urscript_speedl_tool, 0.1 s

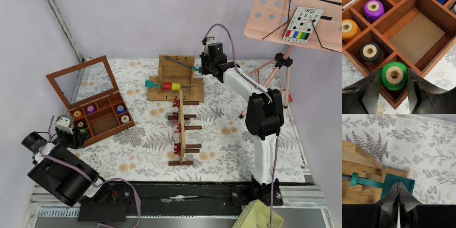R 168 764 704, -18 58 80, 98 0 22, 0. L -388 818 373, 29 42 86, 95 -2 -31, 37. Camera 896, 1 87 50, 100 -1 0

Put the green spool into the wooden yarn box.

speedl(in_tool([0.000, 0.000, 0.000, 0.00, 0.00, 0.00]), a=5) # right
rq_move(255) # right
speedl(in_tool([0.008, -0.002, -0.003, 0.00, 0.00, 0.00]), a=5) # left
rq_move(194) # left
